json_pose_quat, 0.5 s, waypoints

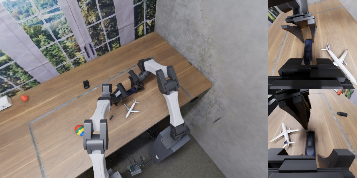R 425 -223 16, 2 76 -65, 100 -4 0, 55. L 406 -94 30, 12 -73 -67, -98 2 -20, 8. Camera -48 97 991, 42 -28 -86, -56 -83 0
{"right": {"position": [0.425, -0.223, 0.016], "rotation": [0.292, -0.654, -0.630, -0.300], "gripper": 0.055}, "left": {"position": [0.406, -0.094, 0.030], "rotation": [0.217, 0.612, -0.680, 0.341], "gripper": 0.008}}

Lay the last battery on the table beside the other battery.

{"right": {"position": [0.422, -0.222, 0.016], "rotation": [0.298, -0.655, -0.628, -0.297], "gripper": 0.056}, "left": {"position": [0.391, -0.043, 0.064], "rotation": [0.192, 0.629, -0.649, 0.384], "gripper": 0.000}}
